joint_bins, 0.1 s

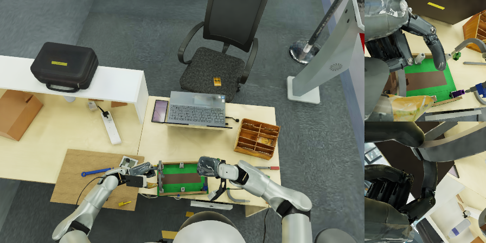R joints -70 -24 77 -88 72 15 -27, 413 -62 187, 48 6 -88, -9 100 2, 12, tips 29 114 122, 18 134 132, 2 107 74, -19 110 78, -39 109 74. L joints -32 36 -35 -92 6 -34 -18, 330 146 239, -45 -77 -46, -87 50 2, 35, tips 55 -109 117, 59 -151 129, 28 -105 68, 7 -114 72, -12 -119 68. Camera 74 43 1320, 46 1 -89, 5 -100 1

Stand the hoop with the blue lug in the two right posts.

128 128 129 130 129 126 128 0 128 128 128 128 128 128 128 128 128 128 128 128 128 128 128 128 128 128 128 128 128 128 107 128 128 128 128 128 128 128 128 128 128 128 128 128 128 128
